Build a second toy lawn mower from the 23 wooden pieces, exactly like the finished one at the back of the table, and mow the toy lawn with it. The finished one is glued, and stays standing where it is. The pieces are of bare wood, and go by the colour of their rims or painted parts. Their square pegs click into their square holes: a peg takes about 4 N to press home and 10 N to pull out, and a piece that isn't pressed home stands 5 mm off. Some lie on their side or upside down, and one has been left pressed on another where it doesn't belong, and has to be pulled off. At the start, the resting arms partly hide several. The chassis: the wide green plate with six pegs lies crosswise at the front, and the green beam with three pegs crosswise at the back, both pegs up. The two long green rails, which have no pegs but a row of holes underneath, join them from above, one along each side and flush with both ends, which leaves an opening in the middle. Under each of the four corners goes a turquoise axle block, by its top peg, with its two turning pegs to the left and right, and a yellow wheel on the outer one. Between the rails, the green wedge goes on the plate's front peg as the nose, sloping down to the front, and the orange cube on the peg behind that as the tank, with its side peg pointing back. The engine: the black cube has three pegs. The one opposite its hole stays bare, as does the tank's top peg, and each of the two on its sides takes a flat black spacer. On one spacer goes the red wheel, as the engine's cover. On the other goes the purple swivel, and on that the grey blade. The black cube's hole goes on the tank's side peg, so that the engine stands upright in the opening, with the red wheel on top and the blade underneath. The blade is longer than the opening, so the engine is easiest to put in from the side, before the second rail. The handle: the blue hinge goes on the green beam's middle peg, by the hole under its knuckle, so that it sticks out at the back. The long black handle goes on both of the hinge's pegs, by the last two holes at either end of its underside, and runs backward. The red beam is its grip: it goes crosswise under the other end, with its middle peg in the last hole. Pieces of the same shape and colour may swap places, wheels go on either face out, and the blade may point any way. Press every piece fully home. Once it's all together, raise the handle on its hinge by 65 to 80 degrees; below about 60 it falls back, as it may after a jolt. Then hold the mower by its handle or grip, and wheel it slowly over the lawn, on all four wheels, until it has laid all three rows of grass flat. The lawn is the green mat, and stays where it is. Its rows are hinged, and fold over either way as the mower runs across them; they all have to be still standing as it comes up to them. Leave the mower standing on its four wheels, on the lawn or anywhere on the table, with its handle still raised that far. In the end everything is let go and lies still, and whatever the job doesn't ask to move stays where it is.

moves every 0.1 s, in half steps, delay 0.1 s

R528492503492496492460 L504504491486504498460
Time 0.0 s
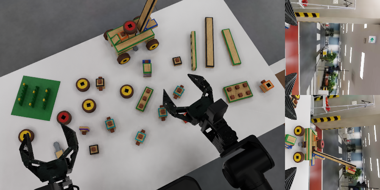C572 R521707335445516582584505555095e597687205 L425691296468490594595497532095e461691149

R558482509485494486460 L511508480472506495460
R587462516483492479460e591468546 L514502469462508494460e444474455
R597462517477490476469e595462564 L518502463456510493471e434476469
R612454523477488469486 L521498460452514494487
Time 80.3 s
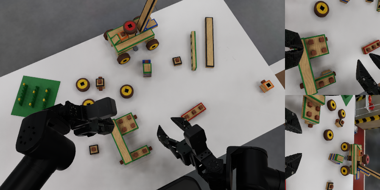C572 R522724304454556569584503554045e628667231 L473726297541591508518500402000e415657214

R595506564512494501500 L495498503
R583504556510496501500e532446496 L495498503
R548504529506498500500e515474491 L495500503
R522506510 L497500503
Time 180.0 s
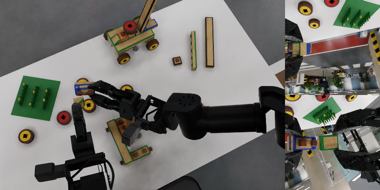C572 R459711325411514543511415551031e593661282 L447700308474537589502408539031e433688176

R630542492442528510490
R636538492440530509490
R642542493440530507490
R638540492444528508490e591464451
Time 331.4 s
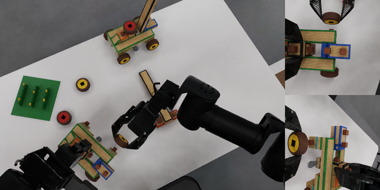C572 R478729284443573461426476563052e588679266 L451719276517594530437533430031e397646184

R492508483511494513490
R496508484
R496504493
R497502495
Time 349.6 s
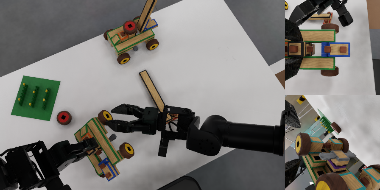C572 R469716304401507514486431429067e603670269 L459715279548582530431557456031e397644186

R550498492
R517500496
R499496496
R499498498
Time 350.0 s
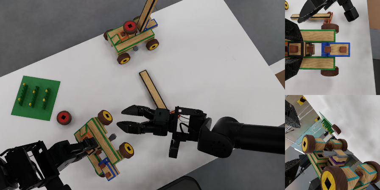C572 R475716304401507514485431429067e608668268 L459715279548582530431557456031e397644185

R499498498
hold
R484508500479506501500 L464496497502486500490
R468516502460514502500 L430496492502474500490
R455520497445518506500 L390496484500458500490
R453522498434520508500 L383494482498450500490
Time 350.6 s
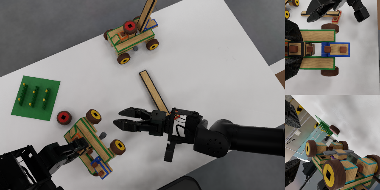C572 R471719305403510521481415451067e605670267 L447714278542582539439557445031e395641177

R449524499428522508500 L367494480498444500490
R448524503424524507500 L365494480500442500490
R446524501424524507500 L359494478500442500490
R448524503424526507500 L363494477500442500490
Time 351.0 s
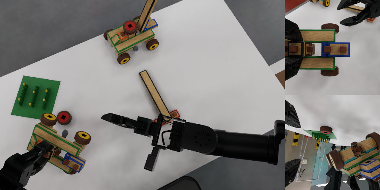C572 R461725306407519530482402506067e597677263 L419713275523582552467557425031e394633162

R448524503423526509500 L367494480500444500490
R446524503423526509500 L373494480500446500490
R447524505424526507500 L391494482500456500490
R445522504423526509500 L407496484500466502490
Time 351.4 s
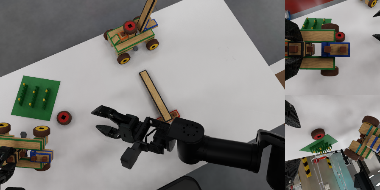C572 R451732306411533532492421561067e586684258 L393712272503582557497557418031e395628155

R447520507423526509500 L448498493500482502490
R447522507424526507500 L478498496500494500490
R449520507428526508500
R449520507430526509500 L496498499
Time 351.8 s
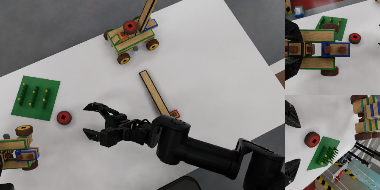C572 R441737306415545526510465593067e572688254 L387712271498582557504557418031e395627154

R454518509438522507500 L498498500
R456512509449518505500
R473504508472510503500e466488518
R488498505493504502500e493490519
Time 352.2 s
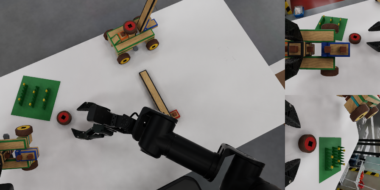C572 R433741307416550519523501597067e561688252 L387712271498582557504557418031e395627154

R501500504
hold
hold
hold
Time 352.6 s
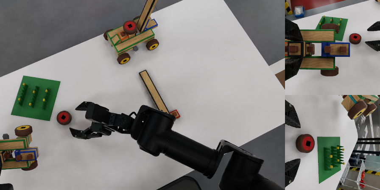C572 R433741307416550520523500597067e559687254 L387712271498582557504557418031e395627154

R486510505
R473520508
R459526508
R452526508e447474528
R462518505e461474531
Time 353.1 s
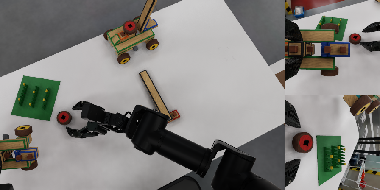C572 R427745309415550520524501597067e554685256 L387712271498582557504557418031e395627154

R478512507
R487508503
R492504500
R494500499500500500460e498492514
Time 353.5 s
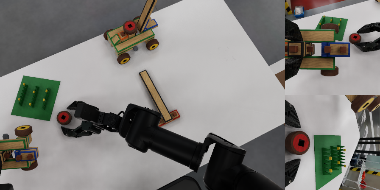C572 R424747310416550520523500597067e549682259 L387712271498582557504557418031e395627154

R496498499500500500460e501492513
R501500502502498500460
R501502502500500500460
R502502500500500500460
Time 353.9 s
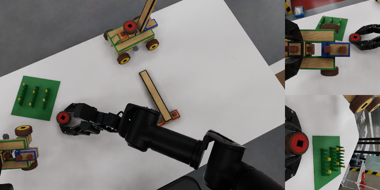C572 R423747310416550520523500597051e549681260 L387712271498582557504557418031e395627154

R500500498500500500460
hold
R500502500
hold
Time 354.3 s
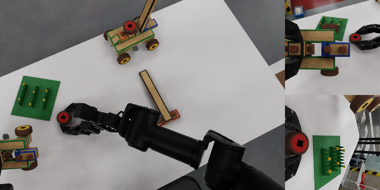C572 R423747310416550520523500597051e549681260 L387712271498582557504557418031e395627154

hold
hold
hold
R508468502500502500490 L525490523494502500490
R514436503500504500490 L550480546487504501490
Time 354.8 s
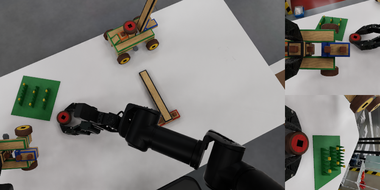C572 R424746309416551520524500597051e552682261 L387712270497584554504554416031e395629157

R553424518501508502490 L585468580484510500490
R592436528501512502490e607508517 L594468590480512499490
R628462539500514500490e627504512 L604474601478514498490
R637470539502512499490 L603480605475512500490
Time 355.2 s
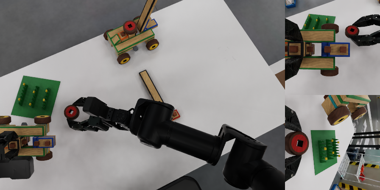C572 R439734314417550526531501595051e569683262 L405708286501592540498540408031e395637176

R640478540502512500490 L607492606475512500490
R639482538502512500490 L609502605475512500490
R642486541500514498490 L603520597473510501490e578526663
R640486540500514500490 L601532596473510501490e598516657
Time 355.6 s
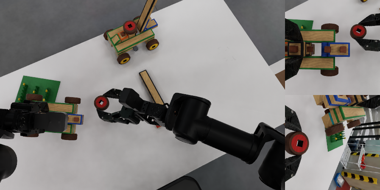C572 R466730321420550533539501592051e592680261 L426709306503598521490522403031e406644208

R642488541502512500490 L592554584473510499490
R643492539502512499490 L578564574473510499490
R643490539500514498490e590462463 L543578542479506501490
R641488538500514498490e583460459 L518582517487502501490
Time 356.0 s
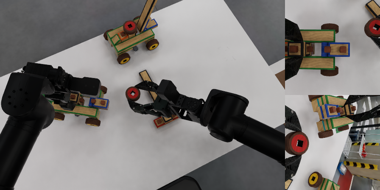C572 R494728329424550540547501588051e611673256 L443721321505600505482506402031e424646231

R635486537500514500490 L496552499493498502490
R629486535502514499490 L499520496
R612486529502510499490
R595486522500508498490
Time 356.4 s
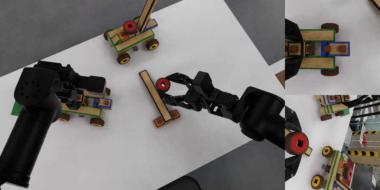C572 R519725335427550547555501584051e624665250 L442727321505600503484504401031e431647235

R554492514
R519496505
hold
R498494501
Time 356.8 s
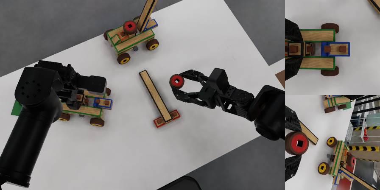C572 R526725337429551549557500582051e628661249 L442727321504600503483503401031e431647236

R496494501
R496496501
R498496501
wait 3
L500500498500500500517
L500500498500500500517
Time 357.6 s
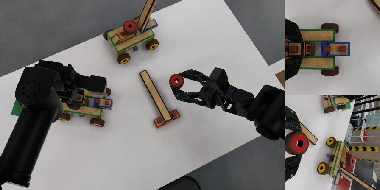C572 R526725337429551549556500583051e628661249 L443727321504600502483503402031e431647236

L500500500500500500515
L496502499500500500507
L496490499
L498480500
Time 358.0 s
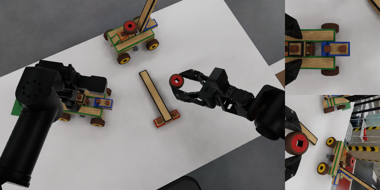C572 R526724337429551549556500583051e628661249 L443727321504600502482503402046e430646235

L498458500
L498442500
L500460502
L501486504
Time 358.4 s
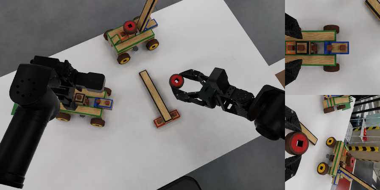C572 R526724337429551549556500583051e628661249 L442718321504600503483503402046e427644234

L500502498
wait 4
R469494494500492500490 L482488475506486493500
R437488488500486500490 L462472453514472487500
R406478482502480500490 L438472428522454479500
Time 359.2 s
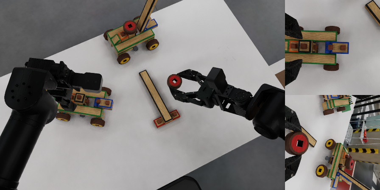C572 R520724336427551545553500585051e625662251 L437716316508599507494508401046e420646225

R390472478501476502490 L439478416527446474500
R376464476500474502490 L429498399530440473500
R371460479500472500490 L428510395530438471500
R367454478502472500490 L428530395528440470500
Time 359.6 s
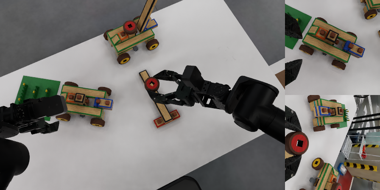C572 R497718331420551531536501593051e614668260 L423714299518592535539526411046e403652195

R369456479502472500490 L430540403525442473500
R370460477501472502490 L443550417518454480500
R369460479501474502490 L451552432514466485500
R368466476500474500490 L475532461508484492500
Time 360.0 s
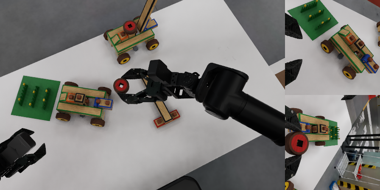C572 R472711327415550515517500598051e597670271 L411722284517582555570530435046e400654168

R366468476500472500490 L488514481
R372482477500472500490
R380494477502472500490e383488528
R418528483500478500490e413496511
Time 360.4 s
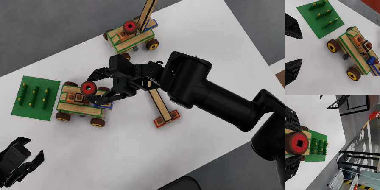C572 R447707322414550498497499600051e577670279 L410724281516581556571529436046e400653163

R451554489500484500490
R486550498499494498490
R496522499
hold
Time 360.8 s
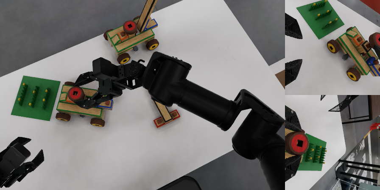C572 R441713321414550492490500600052e567669280 L410724281516581556571530436046e400653163

hold
hold
R504510501500502498490
R506518501
R504522499
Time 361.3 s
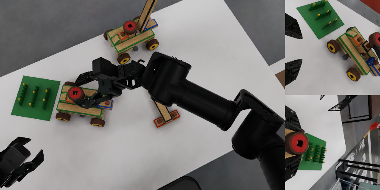C572 R441714321414550493491500600051e567670280 L410724281516581556571530436046e400653163

R504522499
R503514497
R501508496
R500506498
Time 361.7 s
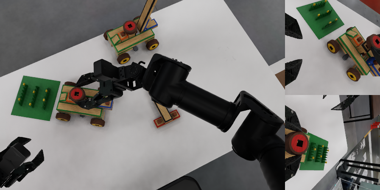C572 R441716321414551493491500600052e567670279 L410724281516581556571530436046e400653163

R500504498
R502504499
R502504499
R500504498
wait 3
R502502500500504498490
R504504501500508498490
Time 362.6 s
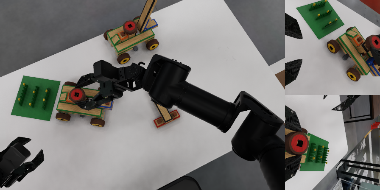C572 R441717321414551494493500600051e567670279 L410724281516581556571530436046e400653163

R502502499
R502504500
R500504502
R500504502
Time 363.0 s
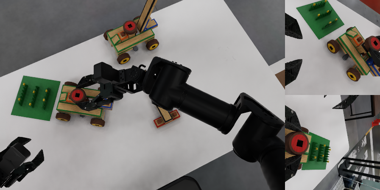C572 R442718321414551495494499600051e568671278 L410724281516581556571530436046e400653163

R500506500
R500506500
R500508500
R500508500
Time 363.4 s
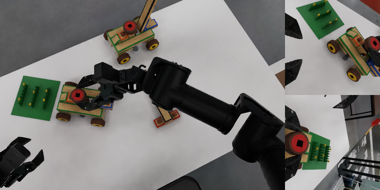C572 R442719321414551496495500600051e568671278 L410724281516581556571530436046e400653163

R500504500
hold
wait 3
R500500500500500502490
R502504499
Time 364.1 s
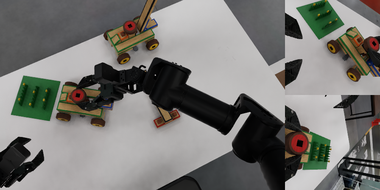C572 R442719321414551496495500600052e568672278 L410724281516581556571530436046e400653163

R504508499
R504510499
R504512499
R504514499
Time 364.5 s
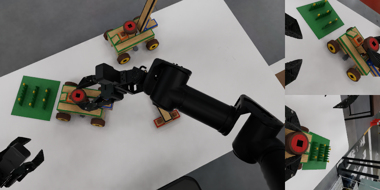C572 R442719321413550496495499600051e568672277 L410724281516581556571530436046e400653163

R504514499
R505516497
R507518498
R507520498
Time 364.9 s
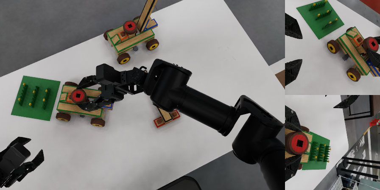C572 R442720321413549496494499600051e568672277 L410724281516581556571530436046e400653163

R509522496
R507520496
R507522496
R507526496
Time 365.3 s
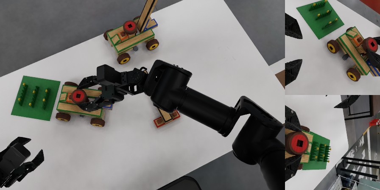C572 R442721321413549496495499600052e568672277 L410724281516581556571530436046e400653163

R509528496
R509528496
R500500500500500500490
hold
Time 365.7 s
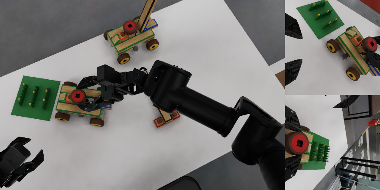C572 R441721321412548496494499600052e568673277 L410724281516581556571530436046e400653163

hold
R502504500
R502504500
R502504499500500500515
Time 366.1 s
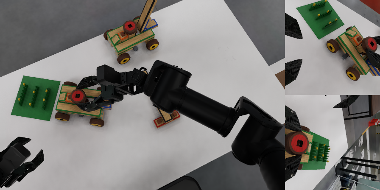C572 R441721321412548496495499600052e568673277 L410724281516581556571530436046e400653163

R502504499500500500515
R502502500500500500514
R500496502500500500507
R508490502
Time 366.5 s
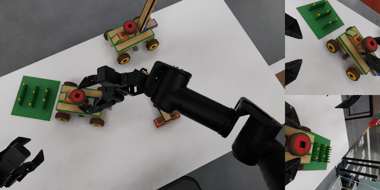C572 R442722321413549496495499600065e569673276 L410724281516581556571530436046e400653163

R516484502
R534476505
R548472504
R534480505
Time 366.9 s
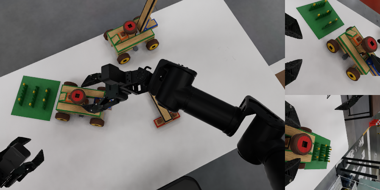C572 R448718321413549496494499600065e572672277 L410724281516581556571530436046e400653163

R514492502
R501498496
hold
hold
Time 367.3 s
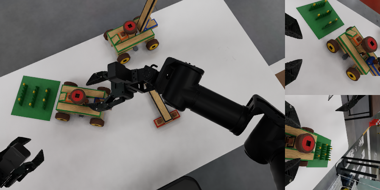C572 R449717321413549496494499600065e577672277 L410724281516581556571530436046e400653163

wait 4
R528494511497516495482
R556490523494532492482
R583494530493546488485
R593502530490556483494
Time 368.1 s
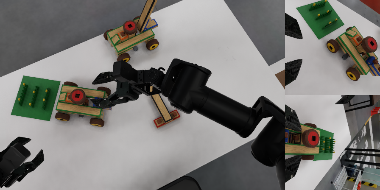C572 R459716326417554512516502599049e582674273 L410724281516581556571530436046e400653163

R604514531488562482500
R606520536488566482500
R609540534486570482500
R603544533487568484500
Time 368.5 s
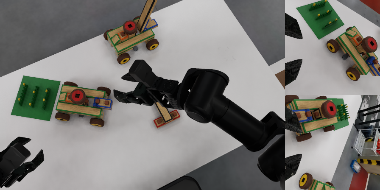C572 R482722334440567543561503579048e584681263 L410724281516581556571530436046e400653163

R592556526486562488500
R583560523486556488500
R568562517488544491500
R554556516491534494500
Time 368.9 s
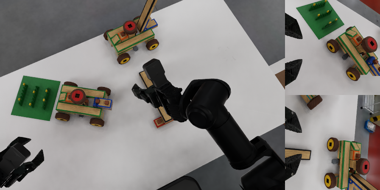C572 R500733340467576556587501550048e577689251 L410724281516581556571530436046e400653163

R530534510497518497500e505502495
R508512500e514496508
R504502501
hold
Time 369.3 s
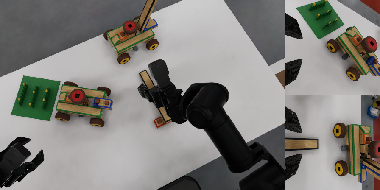C572 R504737341473577558590500543048e576690249 L410724281516581556571530436046e400653163

hold
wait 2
R495516513
R490530524
R490540530
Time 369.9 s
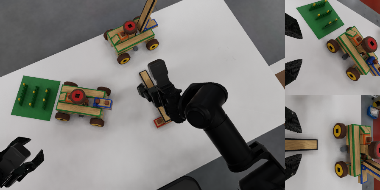C572 R503740343472577558591501543048e576689251 L410724281516581556571530436046e400653163

R488542532e504486532
R492532525e507486529
R498522516
R498510510
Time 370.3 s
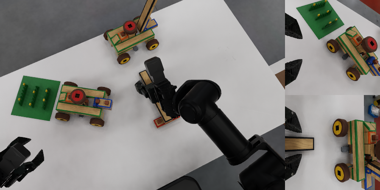C572 R501747348473577557591501542048e576687255 L410724281516581556571530436046e400653163

R499504506
R499500504502500500460
R499500504502500500460e508496508
R502502500500500498460e508496508
